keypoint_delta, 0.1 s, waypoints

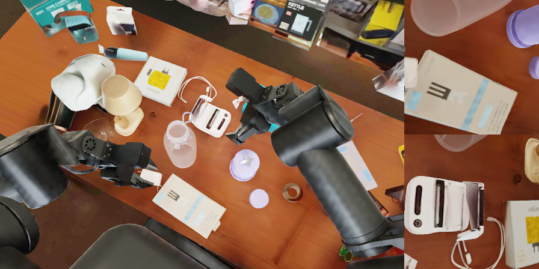R 88 667 292, -48 85 23, 43 0 90, 107. L -136 685 144, 53 84 -10, -17 -1 -98, 33. Camera 763, 0 94 35, 100 0 0

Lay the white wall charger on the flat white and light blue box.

R500500500500500500499500500 L571503478487502499487500429
